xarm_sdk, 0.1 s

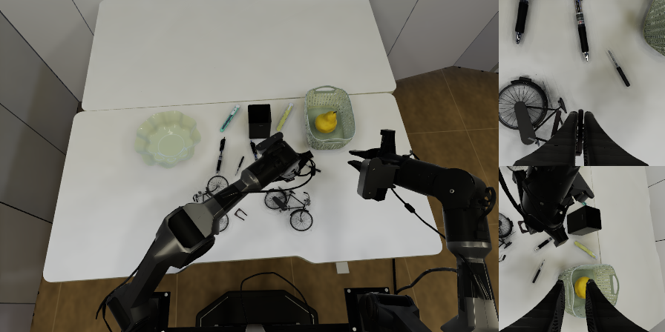R 301 -216 344, 58 49 -65, 77 -5 64, 14. L 359 -98 141, 25 -20 -95, 41 -86 29, 3. Camera 3 14 960, 42 0 -91, -1 -100 -1
right.set_servo_cartesian([301.3, -216.3, 343.9, 135.6, -23.9, 107.9])
right.set_gripper_position(122)
left.set_servo_cartesian([359.1, -98.3, 140.8, 163.0, -7.6, 27.9])
left.set_gripper_position(23)

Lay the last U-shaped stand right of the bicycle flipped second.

right.set_servo_cartesian([301.3, -216.1, 344.1, 135.6, -23.9, 107.9])
right.set_gripper_position(130)
left.set_servo_cartesian([341.7, -138.3, 129.0, 161.6, -9.7, 21.1])
left.set_gripper_position(0)
